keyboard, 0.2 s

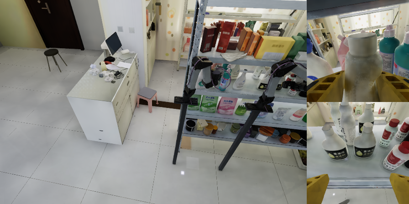R 1143 853 1107, 12 50 86, 99 0 -14, 94. L 572 851 1312, 28 -4 96, 95 14 -27, 45. Camera 1031, 0 69 72, 100 0 0

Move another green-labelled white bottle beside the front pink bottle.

R> d1 w2 x3 L> d1 f1 s1 e1 x11
